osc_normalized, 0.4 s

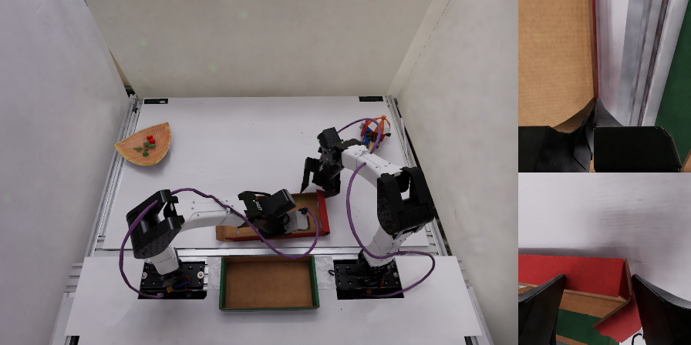R 272 -157 37, 8 27 -96, -19 -94 -29, 78. L 121 -14 24, 1 -42 -91, -100 -7 1, 2. Camera -181 18 937, 51 1 -86, 0 -100 -1

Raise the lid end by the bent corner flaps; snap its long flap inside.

[-0.031, -0.098, 0.036, 0.783, 0.042, 0.356, -0.79, -0.001, -0.003, -0.003, 0.000, 0.000, 0.000, 1.00]
